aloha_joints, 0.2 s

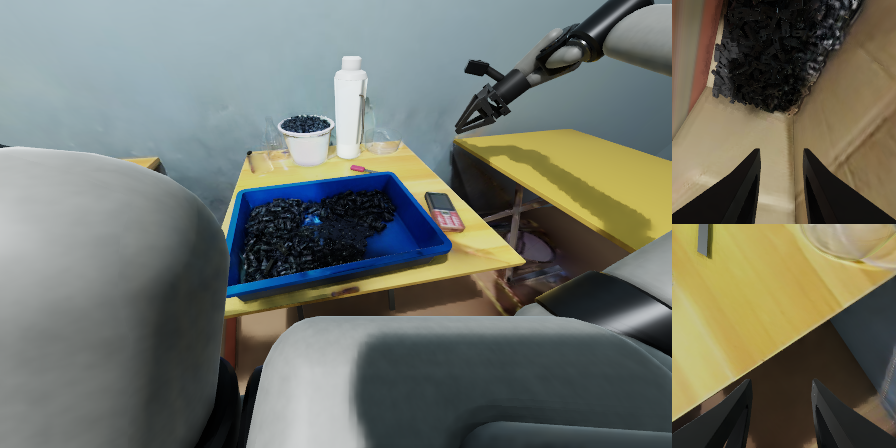R joints 34 146 61 -74 80 25 -80, 608 -276 628, 22 52 -82, 92 -40 0, 37. L joints -54 92 -92 -85 -60 -24 -10, 234 536 268, 11 12 -99, -67 75 2, 26. Torso joints 80. Base. Camera 63 60 806, 70 0 -71, 0 -100 0
[-0.934, 1.604, -1.608, -1.480, -1.040, -0.427, -0.171, 0.29, 0.596, 2.550, 1.066, -1.291, 1.402, 0.435, -1.397, 0.41, 0.080, 0.000, 0.000, 0.000]

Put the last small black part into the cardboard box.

[-1.023, 1.670, -1.577, -1.518, -0.949, -0.500, -0.271, 0.29, 0.596, 2.550, 1.066, -1.291, 1.402, 0.435, -1.397, 0.42, 0.080, 0.000, 0.000, 0.001]
